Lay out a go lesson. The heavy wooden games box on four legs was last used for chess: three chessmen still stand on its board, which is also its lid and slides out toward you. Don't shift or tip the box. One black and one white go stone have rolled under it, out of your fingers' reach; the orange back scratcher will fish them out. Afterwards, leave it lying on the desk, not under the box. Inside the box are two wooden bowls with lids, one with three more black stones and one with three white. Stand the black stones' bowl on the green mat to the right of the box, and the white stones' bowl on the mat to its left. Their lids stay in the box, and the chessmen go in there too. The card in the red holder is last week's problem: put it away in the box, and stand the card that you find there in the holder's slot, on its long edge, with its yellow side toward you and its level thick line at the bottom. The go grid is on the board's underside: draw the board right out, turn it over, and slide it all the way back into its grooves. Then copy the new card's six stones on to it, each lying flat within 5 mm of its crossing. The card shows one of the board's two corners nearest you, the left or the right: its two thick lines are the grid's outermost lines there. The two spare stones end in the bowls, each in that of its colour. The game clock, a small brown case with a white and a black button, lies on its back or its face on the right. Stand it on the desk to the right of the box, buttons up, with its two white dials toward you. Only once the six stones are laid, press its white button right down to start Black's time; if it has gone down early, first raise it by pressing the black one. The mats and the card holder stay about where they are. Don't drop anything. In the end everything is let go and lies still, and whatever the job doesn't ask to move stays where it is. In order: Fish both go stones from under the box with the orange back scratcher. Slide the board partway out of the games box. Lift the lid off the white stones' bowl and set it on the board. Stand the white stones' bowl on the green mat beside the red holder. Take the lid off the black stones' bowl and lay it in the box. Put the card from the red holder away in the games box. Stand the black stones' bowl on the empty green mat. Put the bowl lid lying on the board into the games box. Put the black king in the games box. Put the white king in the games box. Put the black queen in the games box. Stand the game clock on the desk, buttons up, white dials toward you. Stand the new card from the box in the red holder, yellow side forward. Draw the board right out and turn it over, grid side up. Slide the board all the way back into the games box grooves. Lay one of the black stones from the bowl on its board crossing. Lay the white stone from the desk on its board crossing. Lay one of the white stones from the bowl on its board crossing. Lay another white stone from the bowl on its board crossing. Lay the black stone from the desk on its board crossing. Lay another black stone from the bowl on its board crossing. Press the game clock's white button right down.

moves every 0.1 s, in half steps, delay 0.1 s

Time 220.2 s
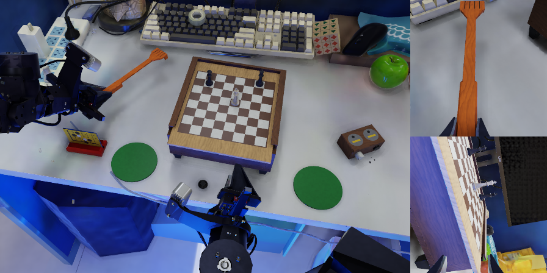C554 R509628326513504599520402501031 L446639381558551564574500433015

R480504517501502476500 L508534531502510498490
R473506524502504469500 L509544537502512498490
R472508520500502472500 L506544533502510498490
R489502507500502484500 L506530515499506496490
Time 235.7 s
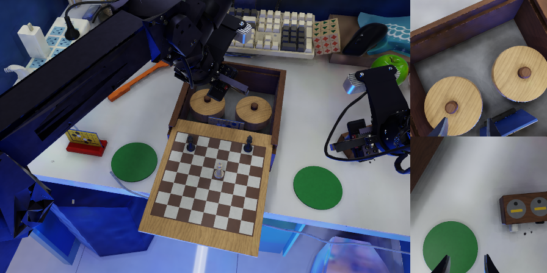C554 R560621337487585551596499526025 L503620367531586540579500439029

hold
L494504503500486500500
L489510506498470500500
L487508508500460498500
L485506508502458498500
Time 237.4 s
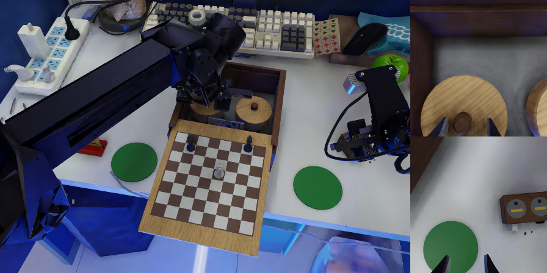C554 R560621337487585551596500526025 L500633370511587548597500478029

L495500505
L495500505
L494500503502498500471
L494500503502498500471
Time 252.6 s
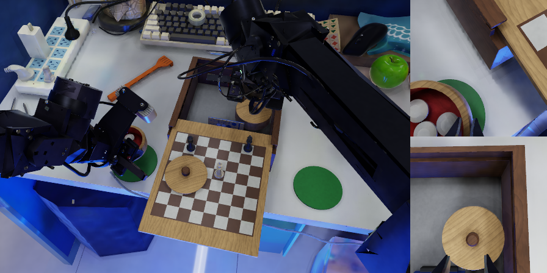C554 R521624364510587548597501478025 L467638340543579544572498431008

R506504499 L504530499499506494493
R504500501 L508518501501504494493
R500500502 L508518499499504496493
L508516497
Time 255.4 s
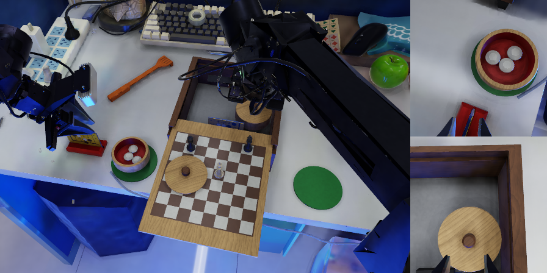C554 R521624364512587548597499477025 L441634353557582508513501401018

L475492497498530500500
L470494502498530500500
L481498494496520499500
L487498492496518499500
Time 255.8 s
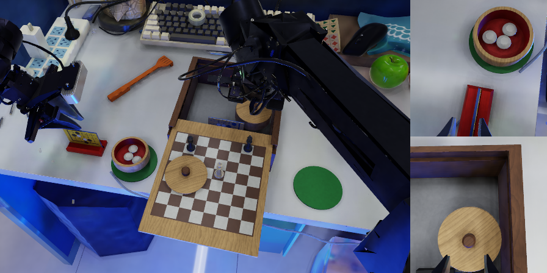C554 R521624364512587548597499477025 L437634355557582501499502400018

L487496494496516499500
L485494494496514501500
L487496494494514501500
L487496494496514501500
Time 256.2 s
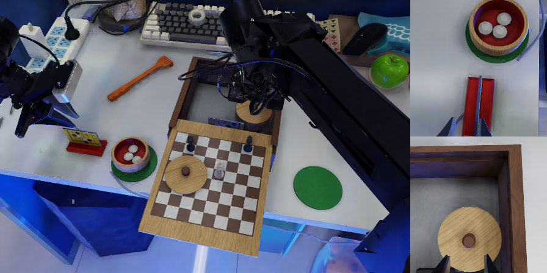C554 R521624364512587548597499477025 L434633356557582496490502401018

L487498492494512501500
L483498492496512502500
L489498491496508502500
L496498488494506501500
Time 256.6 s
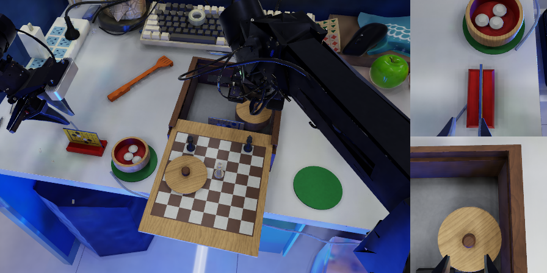C554 R521624364512587548597499477025 L431633357556582492483502401018

L501498490
L500500488
L501500490
L501498490
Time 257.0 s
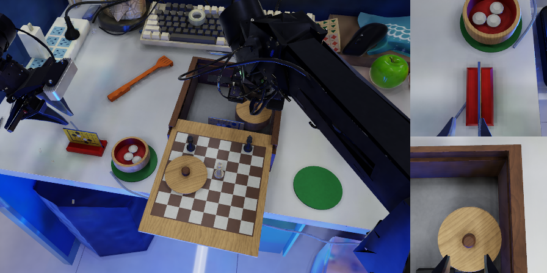C554 R521624364512587548597499477025 L431633357556582490481501402018

L501498492
L499500496
hold
hold
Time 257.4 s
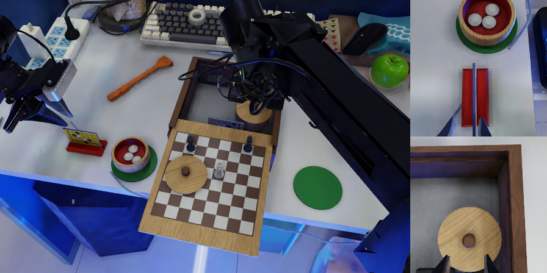C554 R521624364512587548597499477025 L431633356556582489481500402018

hold
R501526506 L501504496
R502550514 L503508492
R502548516 L507524493
R502532514 L514532500
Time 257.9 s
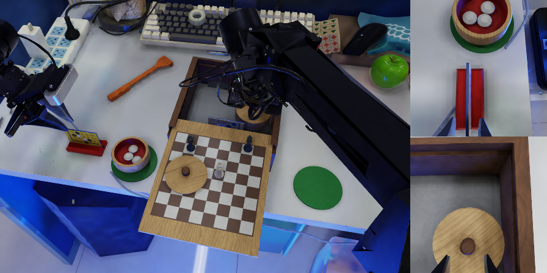C554 R522631365513587547597499476025 L431636354556582487481498402018

R499514510 L515530504
R497510508 L511522505
R499508504 L505512505
R498504502 L504506503
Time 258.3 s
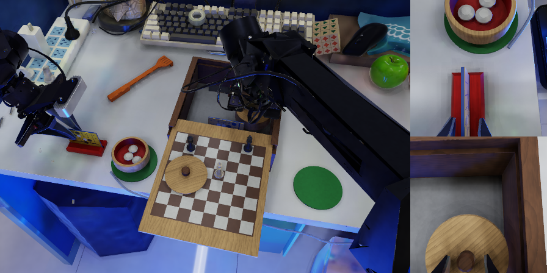C554 R522633366513587548597499476025 L433641354556582488480499402018

L504500503
L502496502
L502494504
L501496504
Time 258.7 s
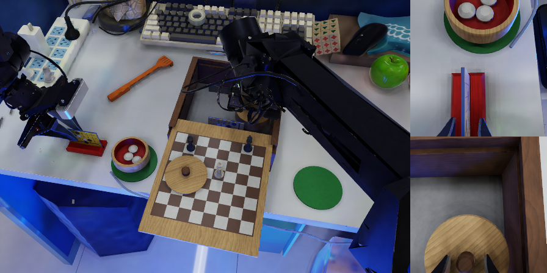C554 R522633366512587548597499476025 L434642354556582488480499402018

R500500500502500500474 L500494502
R500502500502500500474 L500496502
R498500498500500502487 L500496502
R500502498500500500488
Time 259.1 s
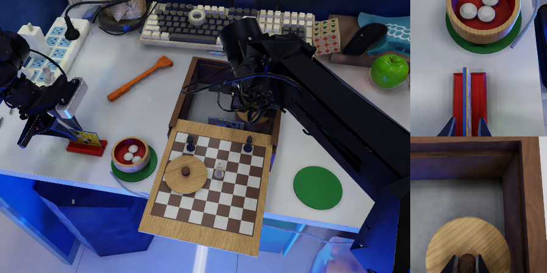C554 R522633367513586549597499476013 L434642354556582488480500402018

R500502498498500500488
L502498500500498500482
L502500500500498500482
L502500500502500500494
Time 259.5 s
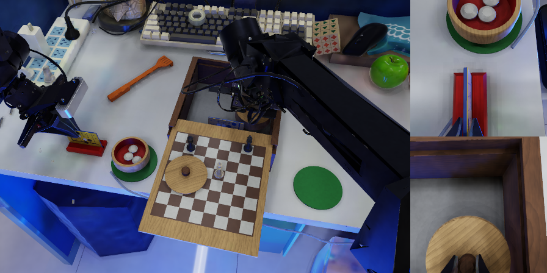C554 R522633366512587548597500476013 L434641354556582489481500402003

hold
hold
hold
R500488500
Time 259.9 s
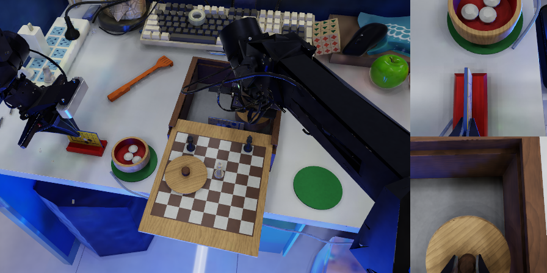C554 R522633366512587548597499476013 L434642354556582489481500402003

R500476498
R500454498 L500490500
R500442500 L500484500
R502444500 L500480500
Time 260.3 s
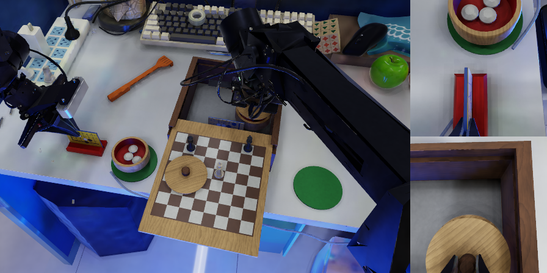C554 R522628366512587548597500476013 L434641354556582489481500402003

R504462498 L500484498
R503484496 L500480498
R502496498 L500476498
L500474498
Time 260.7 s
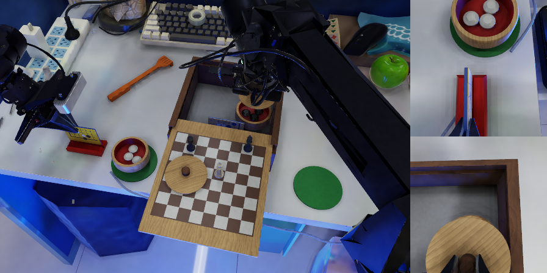C554 R522622366512587547597499476013 L434637355556582490481501402003

R500496502 L500478498
R500494502 L500482498
R500494502 L500482498
R500494502 L499482496
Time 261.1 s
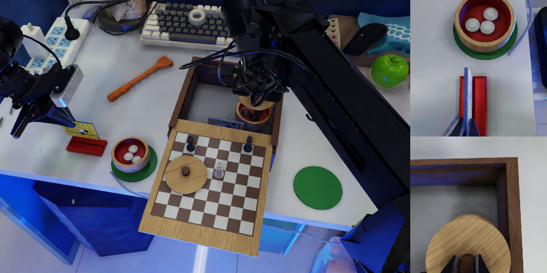C554 R522622366512587547597499476013 L434634355556582490481501402003

R500496502 L500484498
R500496502 L500490498
R500496502 L500496498
R502496502
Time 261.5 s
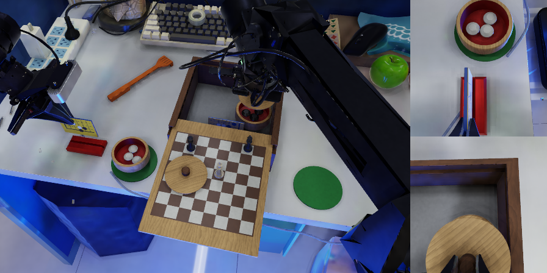C554 R522622366512587548597499476013 L434632355556582490481501402003

hold
R473472508510492503490
R445446513521484505490
R424448520525480507490
R416464521523480507490
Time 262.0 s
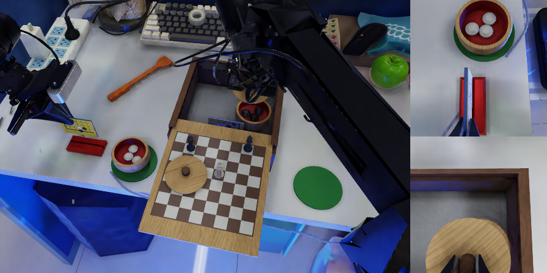C554 R517617368508584554598503481013 L434632354556582489481500402003

R436488518515484506490
R452526516504482501490
R457558512496480497490
R467560508493482495490
